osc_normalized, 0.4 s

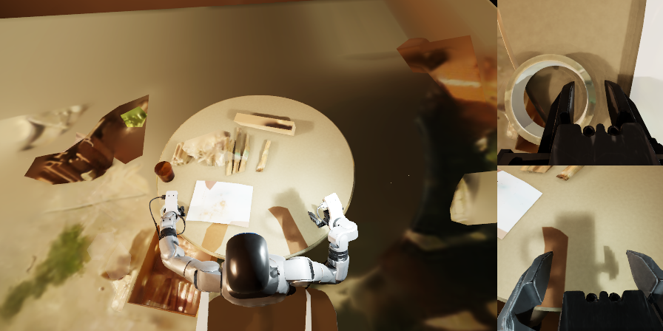R 245 -282 199, 74 30 -60, 36 -93 -3, 84. L 365 330 22, 63 -1 -78, 1 -100 2, 33. Camera -131 2 1184, 52 -1 -85, -7 -100 -2

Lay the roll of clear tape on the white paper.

[0.000, 0.000, 0.000, 0.000, 0.000, 0.000, -1.00, 0.002, -0.001, -0.022, -0.011, -0.012, 0.012, 1.00]
